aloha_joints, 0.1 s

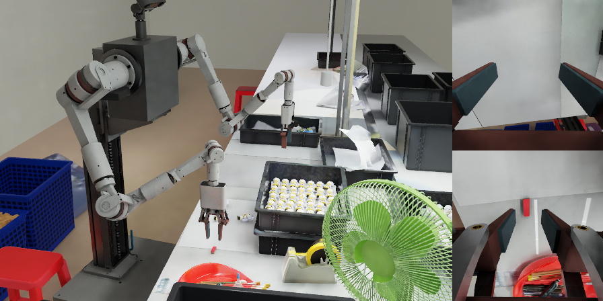R joints 126 -69 -117 -97 36 118 -62, 391 -277 67, 1 0 -100, 100 8 1, 35. L joints -113 -86 103 -112 -13 133 -19, 474 403 175, 0 -1 -100, 0 -100 1, 78. Camera 941 -1679 923, -32 88 -34, 94 34 0
[-1.981, -1.493, 1.796, -1.956, -0.229, 2.329, -0.332, 1.00, 2.204, -1.211, -2.047, -1.689, 0.637, 2.067, -1.090, 0.44]

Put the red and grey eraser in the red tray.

[-1.981, -1.497, 1.800, -1.957, -0.227, 2.330, -0.336, 1.00, 2.191, -1.210, -2.057, -1.672, 0.634, 2.042, -1.102, 0.46]
